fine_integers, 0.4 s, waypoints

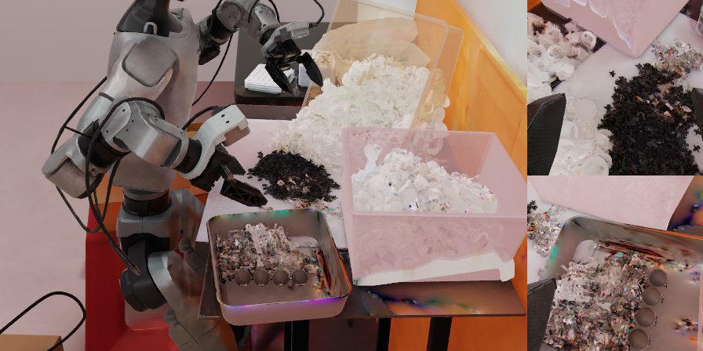R 160 -280 172, 74 33 -58, 37 -93 -6, 82. L 256 113 170, 50 -69 -53, -80 -60 2, 69. Camera 189 -1215 698, -1 88 -48, 100 1 0
16036,-27967,17191,-25717,-4550,-13005,8220,25564,11267,16994,21609,-10687,11892,6945

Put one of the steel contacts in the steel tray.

16029,-27947,17197,-25708,-4560,-13000,8220,25810,11884,16972,21842,-10428,12061,7050
